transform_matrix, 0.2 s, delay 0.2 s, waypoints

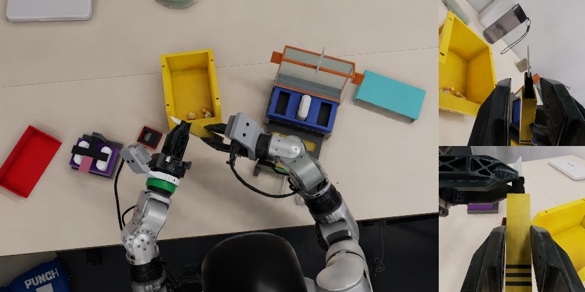R 333 15 148, 45 86 -23, 89 -46 0, 20. L 346 63 165, 89 -45 -1, -26 -52 81, 24. Camera 92 33 930, 26 -5 -96, -18 -98 0
right matrix: 0.109 0.885 0.452 0.333 0.204 -0.465 0.861 0.015 0.973 -0.002 -0.232 0.148; gripper: 0.020
left matrix: 0.375 -0.256 0.891 0.346 0.724 -0.520 -0.454 0.063 0.580 0.815 -0.009 0.165; gripper: 0.024

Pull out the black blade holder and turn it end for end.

right matrix: 0.102 0.886 0.452 0.333 0.203 -0.463 0.863 0.015 0.974 0.004 -0.227 0.150; gripper: 0.000
left matrix: 0.390 -0.270 0.880 0.346 0.714 -0.515 -0.474 0.057 0.581 0.814 -0.007 0.168
